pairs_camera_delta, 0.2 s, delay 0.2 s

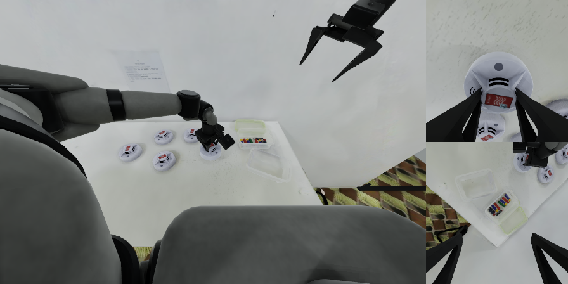R 282 -195 343, -33 67 67, -72 -63 28, 90. L -11 18 554, 2 70 71, -73 50 -48, 43. Base. Camera 494, -1 -70 -72

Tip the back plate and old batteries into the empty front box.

R: position x=+0 y=-3 z=-3 rotation rx=+0.4 ry=+0.0 rz=-0.1 | L: position x=+37 y=+7 z=-47 rotation rx=-12.1 ry=+4.3 rz=-8.8 grip=-43 | base forward=+0 left=+0 turn_left=+0.0
